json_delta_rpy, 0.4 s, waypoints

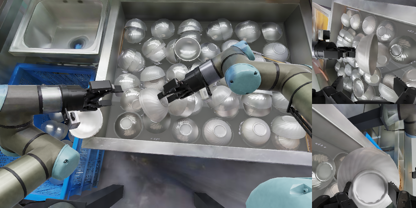R 484 -30 281, -32 78 -53, -14 51 85, 64. L 448 131 371, 33 -71 -63, -26 57 -78, 88. Camera 246 -47 901, 32 7 -94, 7 -100 -5

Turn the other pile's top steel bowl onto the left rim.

{"right": {"position": {"x": 28.3, "y": -11.1, "z": 36.7}, "rotation": {"roll": 25.9, "pitch": 6.6, "yaw": 5.2}, "grip": 0.28}, "left": {"position": {"x": 16.0, "y": -53.1, "z": 32.6}, "rotation": {"roll": -24.4, "pitch": -10.6, "yaw": 2.4}, "grip": 0.99}}
